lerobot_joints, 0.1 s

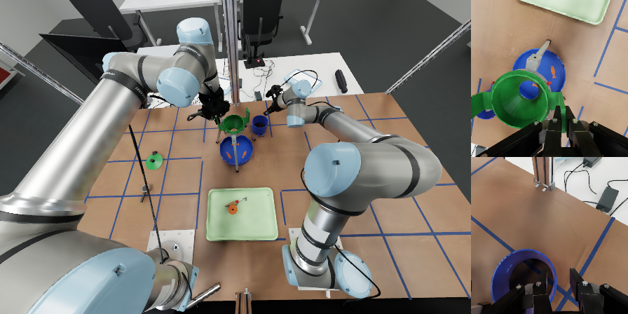R joints 86 -53 83 -145 -69 -37, 804 -205 127, 40 31 -86, 61 -79 0, 32. L joints -106 -108 -68 -94 91 -214, 570 78 348, 0 1 -100, -30 95 1, 7. Camera 182 -19 813, 41 4 -91, -2 -100 -5
{"right_j1.pos": 86.1, "right_j2.pos": -52.6, "right_j3.pos": 83.2, "right_j4.pos": -145.1, "right_j5.pos": -69.2, "right_j6.pos": -37.2, "right_grip.pos": 37, "left_j1.pos": -106.0, "left_j2.pos": -108.4, "left_j3.pos": -67.7, "left_j4.pos": -93.7, "left_j5.pos": 90.8, "left_j6.pos": -213.8, "left_grip.pos": 8}

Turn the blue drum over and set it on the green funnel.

{"right_j1.pos": 86.1, "right_j2.pos": -52.6, "right_j3.pos": 83.2, "right_j4.pos": -145.1, "right_j5.pos": -69.2, "right_j6.pos": -37.2, "right_grip.pos": 36, "left_j1.pos": -105.3, "left_j2.pos": -110.3, "left_j3.pos": -65.4, "left_j4.pos": -94.1, "left_j5.pos": 90.8, "left_j6.pos": -201.6, "left_grip.pos": 0}
